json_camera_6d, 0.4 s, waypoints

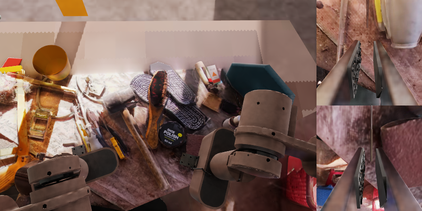R 103 163 596, -6 27 96, 31 -91 28, 11. L -176 172 575, -16 29 94, 93 -28 25, 13. Camera 651, 7 -27 -96
{"right": {"position": [0.103, 0.163, 0.596], "rotation": [-0.947, -0.319, 0.027, 0.314, -0.908, 0.276], "gripper": 0.011}, "left": {"position": [-0.176, 0.172, 0.575], "rotation": [-0.331, -0.916, 0.228, 0.930, -0.275, 0.245], "gripper": 0.013}}

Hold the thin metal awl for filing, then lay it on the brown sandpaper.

{"right": {"position": [0.106, 0.165, 0.612], "rotation": [-0.945, -0.326, 0.026, 0.320, -0.908, 0.271], "gripper": 0.009}, "left": {"position": [-0.180, 0.178, 0.594], "rotation": [-0.320, -0.920, 0.226, 0.933, -0.264, 0.246], "gripper": 0.011}}
